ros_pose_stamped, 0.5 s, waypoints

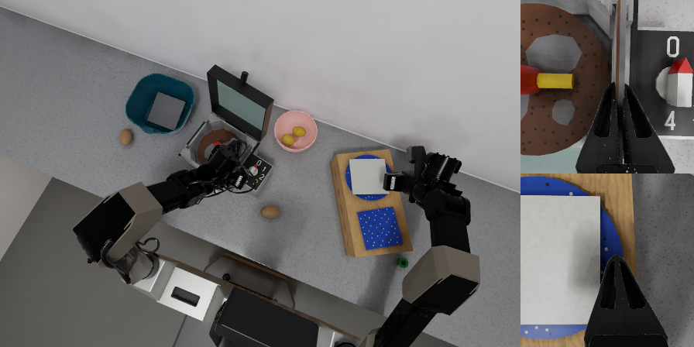R 540 -270 123, 46 20 -86, 40 -92 0, 0. L 385 189 128, 61 -12 -78, -18 -98 0, 6. Camera 204 38 907, 22 9 -97, 38 -92 0
right_pose: {position: {x: 0.5400, y: -0.2698, z: 0.1225}, orientation: {x: -0.945, y: -0.196, z: -0.256, w: 0.052}}
right_gripper: {position: 0.0000}
left_pose: {position: {x: 0.3846, y: 0.1887, z: 0.1278}, orientation: {x: 0.940, y: -0.087, z: 0.327, w: 0.032}}
left_gripper: {position: 0.0059}

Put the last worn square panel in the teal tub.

right_pose: {position: {x: 0.5400, y: -0.2699, z: 0.1221}, orientation: {x: -0.945, y: -0.196, z: -0.256, w: 0.052}}
left_pose: {position: {x: 0.3837, y: 0.1888, z: 0.1729}, orientation: {x: 0.941, y: -0.095, z: 0.324, w: 0.028}}
left_gripper: {position: 0.0000}
